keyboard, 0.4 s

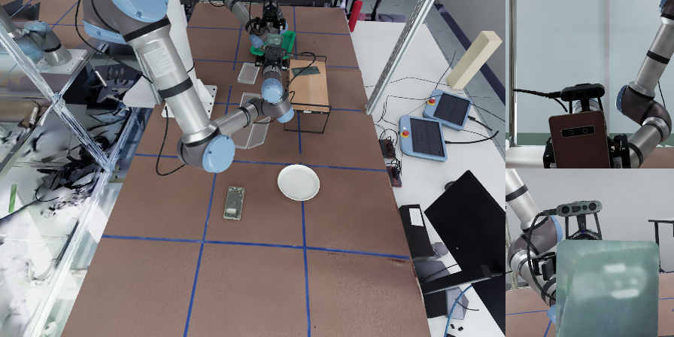R 91 670 1063, 7 17 98, 99 12 -9, 68. L 81 626 1194, -6 -1 -100, -100 0 6, 88. Camera 991, 1 83 56, 100 -1 0

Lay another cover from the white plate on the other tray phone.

R> a5 r9 w19 i3 l3 x17 L> s3 x1
